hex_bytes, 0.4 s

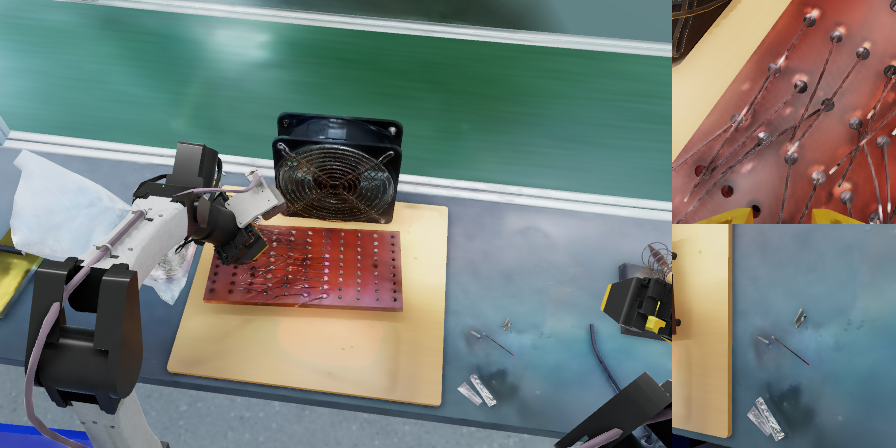R 390 742 346, -39 76 52, 85 52 -12, 94. L -132 872 545, 47 83 30, 53 1 -85, 18. Camera 968, 0 84 55, 100 0 0

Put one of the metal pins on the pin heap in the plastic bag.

80080080080080080000099EA1891068F7E49F0D3D
